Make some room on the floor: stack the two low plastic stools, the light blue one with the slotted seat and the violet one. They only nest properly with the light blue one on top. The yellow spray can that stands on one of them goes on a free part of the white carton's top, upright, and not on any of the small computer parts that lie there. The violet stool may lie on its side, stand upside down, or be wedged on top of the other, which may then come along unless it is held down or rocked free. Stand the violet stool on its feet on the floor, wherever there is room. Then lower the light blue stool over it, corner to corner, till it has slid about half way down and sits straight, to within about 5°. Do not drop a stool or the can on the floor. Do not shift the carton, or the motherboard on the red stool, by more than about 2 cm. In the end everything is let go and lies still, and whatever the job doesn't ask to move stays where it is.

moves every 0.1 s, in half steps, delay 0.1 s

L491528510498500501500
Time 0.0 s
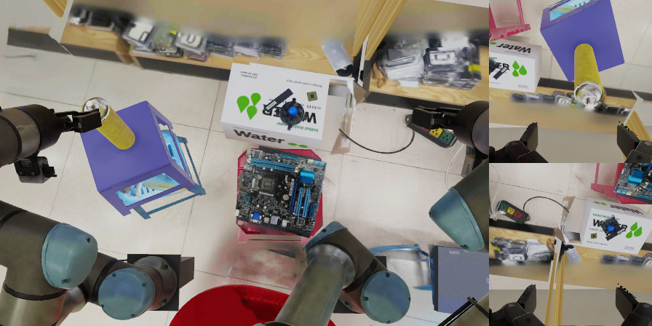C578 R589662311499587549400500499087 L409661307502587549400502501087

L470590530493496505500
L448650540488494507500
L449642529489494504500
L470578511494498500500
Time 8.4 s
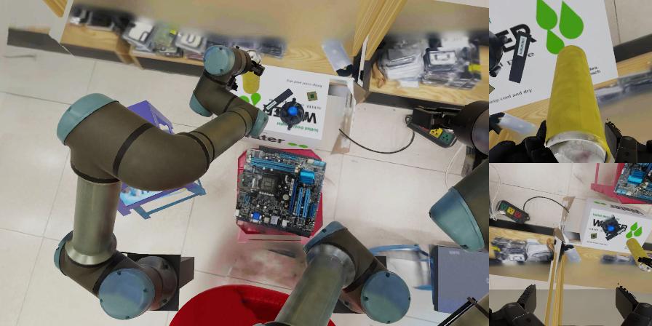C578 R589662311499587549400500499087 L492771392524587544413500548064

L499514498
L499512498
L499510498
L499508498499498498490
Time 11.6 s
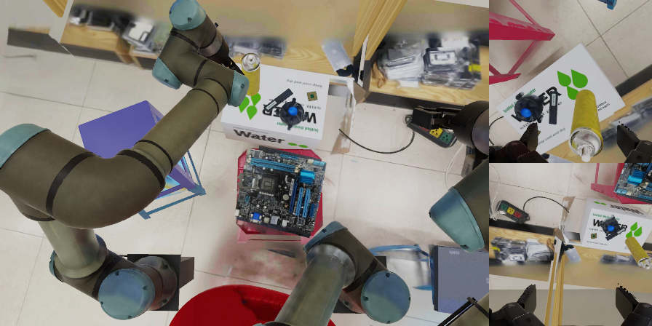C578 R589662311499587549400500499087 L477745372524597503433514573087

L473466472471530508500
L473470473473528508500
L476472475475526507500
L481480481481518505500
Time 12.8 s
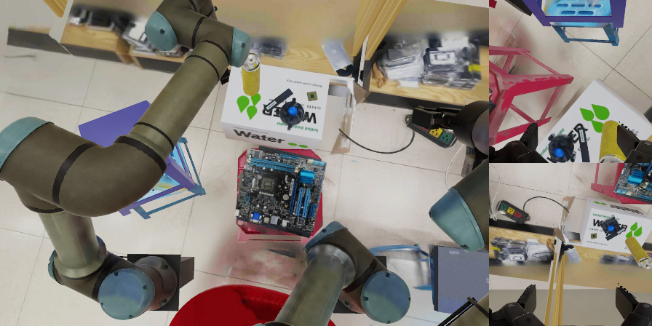C578 R589662311499587549400500499087 L469738363511595471454531583087

L447592417464548530500
L428600394453564536500
L412592381440576539500
L399572379428584536500
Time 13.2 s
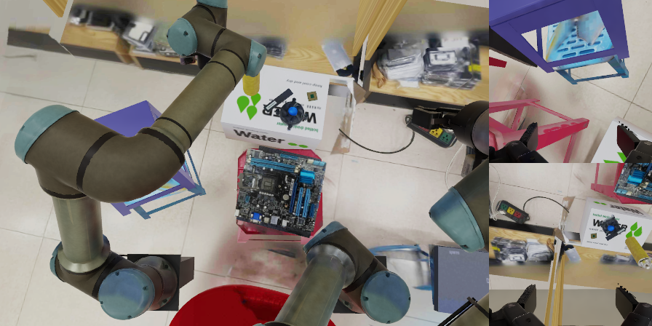C578 R589662311499587549400500499087 L459753348483585451473544586087

L394544387417588534500
L397516409409586531500
L405492432404580528500
L422478460403572524500
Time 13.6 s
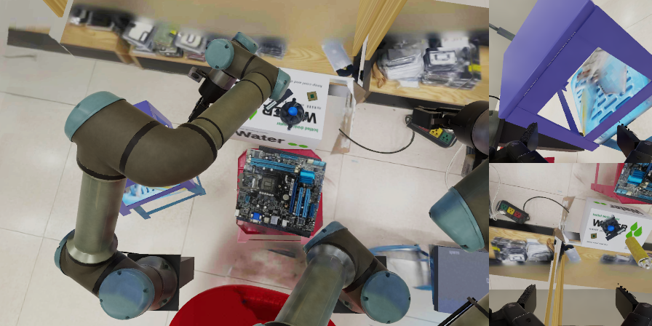C578 R589662311499587549400500499087 L441760329436546438501581558087

L441470483407560521500
L460472500419548518500
L475476507437534514500
L488486507460520508500
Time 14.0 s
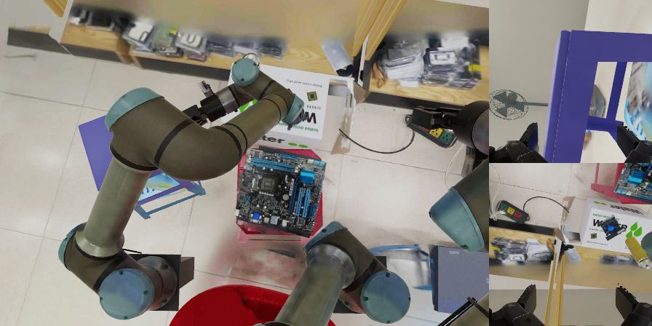C578 R589662311499587549400500499087 L430755326412504453502600505087

L495494504482508504500
hold
hold
hold
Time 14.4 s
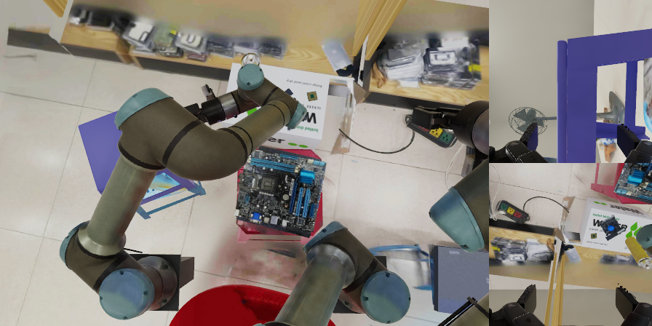C578 R589662311499587549400500499087 L429754326409496459499600493087

hold
L499500496
L498500494499500503500
L491500488
L486500486498500505500
L479500484
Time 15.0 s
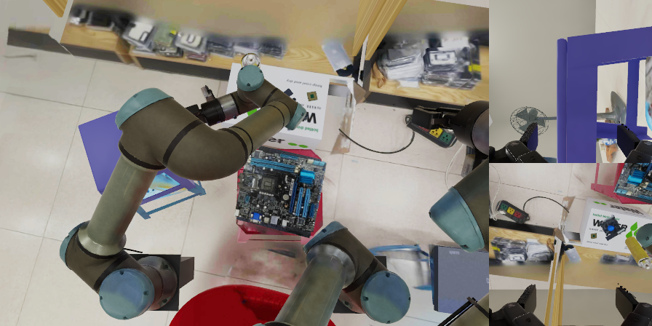C578 R589662311499587549400500499087 L428754325409494459497600492087

L476498487
L472498487
L473496489
L475496490
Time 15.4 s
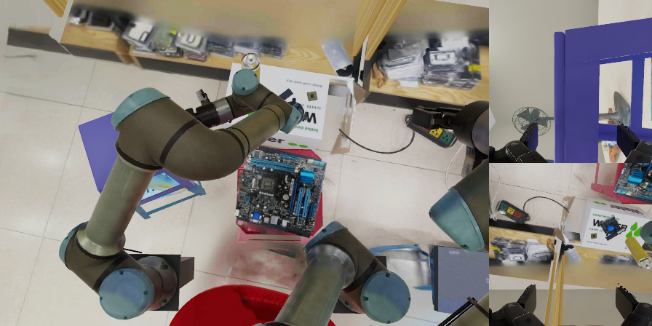C578 R589662311499587549400500499087 L424754323409493459496600491087

L477496489
L482498492
L485498495
L493498498502500499460
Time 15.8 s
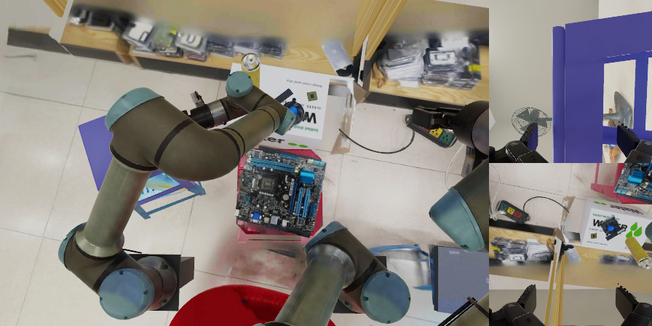C578 R589662311499587549400500499087 L420753321409493459496600491087

L497498499502500499460
L500498500500500500460
L500498500500500500460
L500498500500500500460
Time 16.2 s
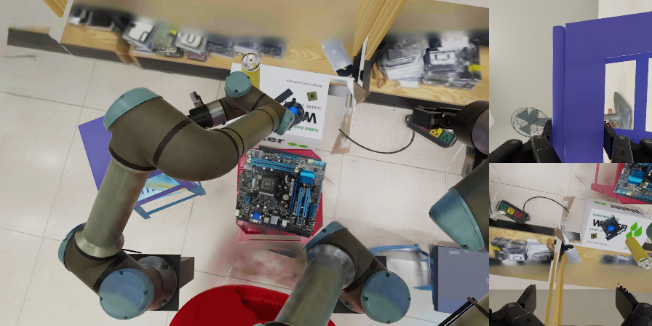C578 R589662311499587549400500499087 L420753321409493459496600492054

L500500500500500500460
L500500500500500500460
L500500500500500500460
hold
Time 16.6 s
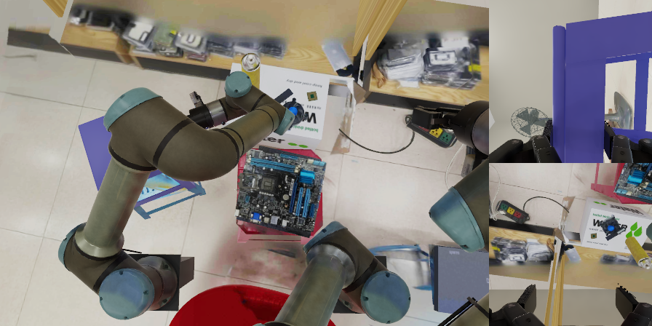C578 R589662311499587549400500499087 L420753321409493459496600492054

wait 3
L497496499
L495494498501500497490
L490488495502500495490
L485482495504500492490
L485480493504500492490
L485480493502500493490
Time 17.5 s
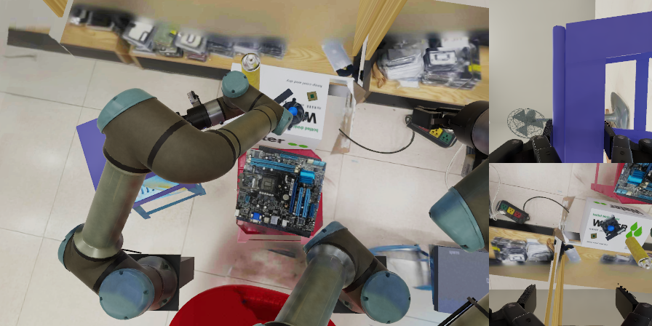C578 R589662311499587549400500499087 L418751320409496459499600493054

L487480494502500493490
L487478494
L490476495502500495490
L492476496
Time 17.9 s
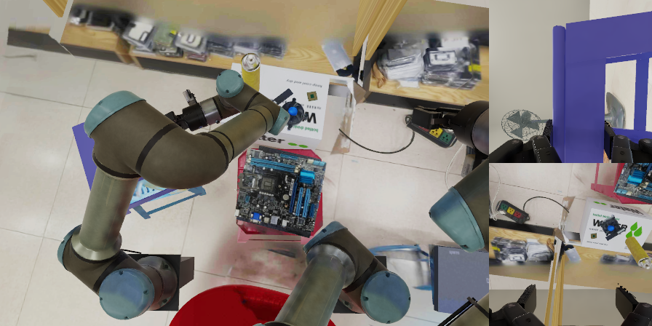C578 R589662311499587549400500499087 L416748319409500459503600495054

L495480498
L495484498
L497490497
L497492499
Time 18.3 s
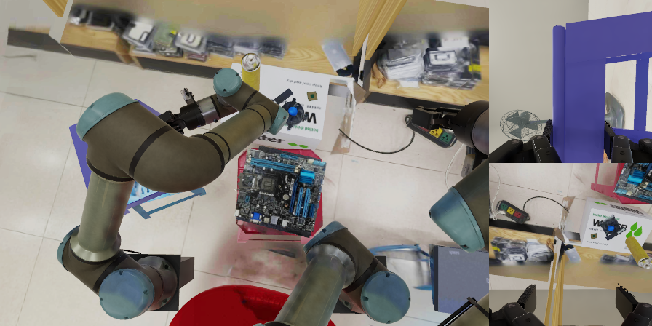C578 R589662311499587549400500499087 L415745319409502459504600495054

hold
hold
hold
hold
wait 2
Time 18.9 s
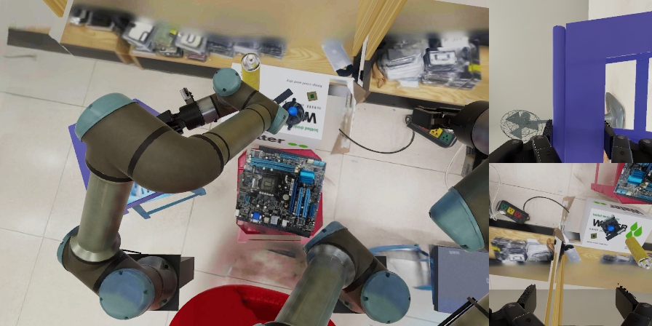C578 R589662311499587549400500499087 L415744319409502459504600495054

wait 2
L500486500
L500472500
L494440502501500497490
L489418504
L465408510505500492490
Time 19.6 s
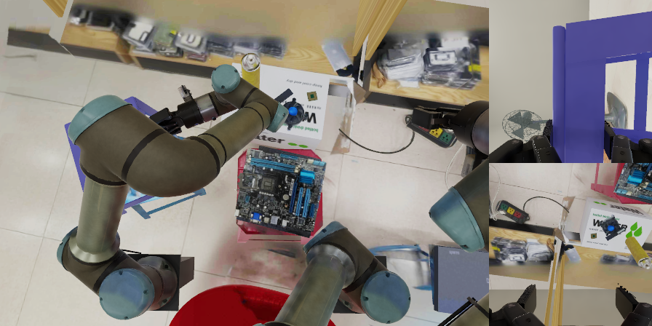C578 R589662311499587549400500499087 L414737319409502459504600495054

L444414516508502487490
L418426521512502481490
L407432525512504479490
L399438526513502476490
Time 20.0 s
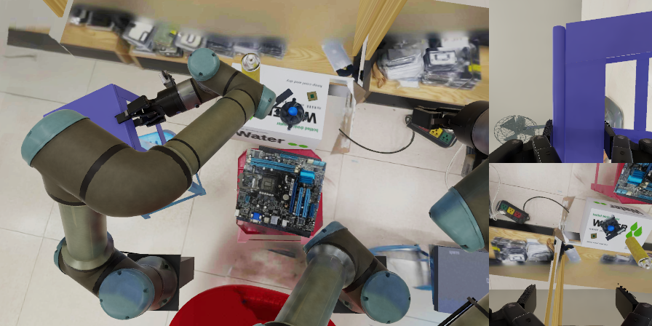C578 R589662311499587549400500499087 L403722322409512460513599500054

L399438528513504476490
L401438525513502476490
L401438527513504476490
L399436528513502476490
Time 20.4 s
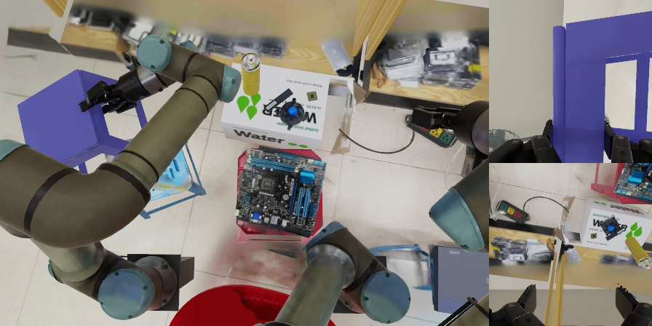C578 R589662311499587549400500499087 L385711326411529464528596507054

L400436530513504476490
L400436530513502476490
L402436529513504476490
L406438529513502478490
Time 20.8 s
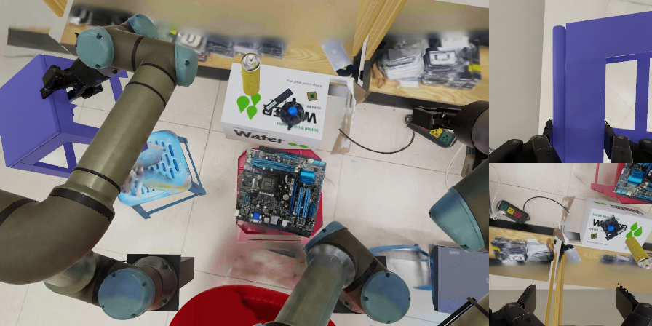C578 R589662311499587549400500499087 L366699331416544468542590514054

L410440526512504479490
L433456520509502484490
L452468515507502489490
L482486509
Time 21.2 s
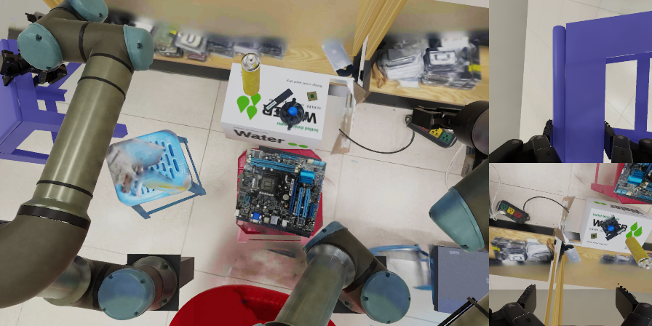C578 R589662311499587549400500499087 L352690335422556472553583518054

L492492507
L501498504
L501498504
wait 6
L498512511
L492540537
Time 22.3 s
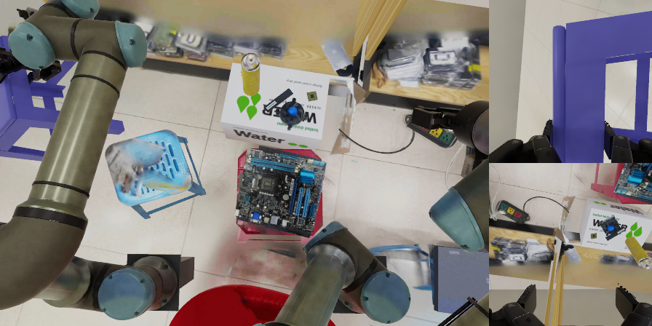C578 R589662311499587549400500499087 L350688336423557473554582519054

L483586572
L473632603
L464674619
L454710621
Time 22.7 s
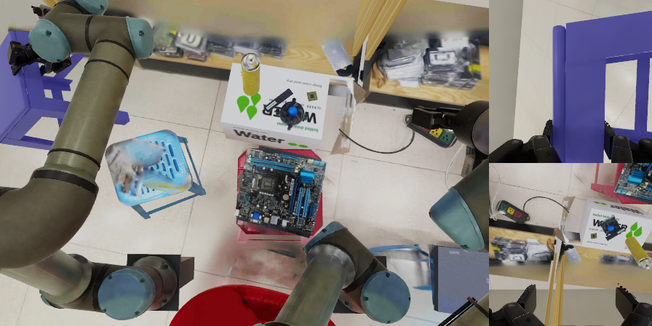C578 R589662311499587549400500499087 L347705350423558473554582520054

L446736611
L440752592
L438752569
L441740543
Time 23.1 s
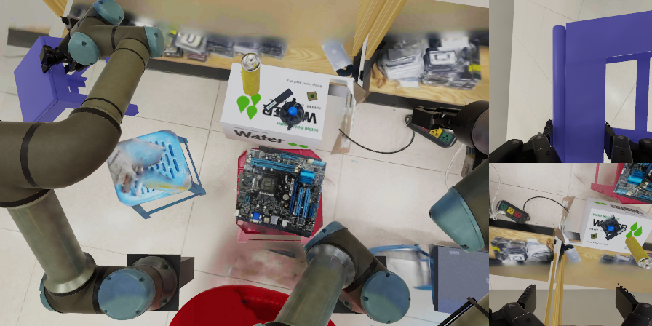C578 R589662311499587549400500499087 L336754371423558473554582520054

L449710523
L460664506
L474604499
L488546496
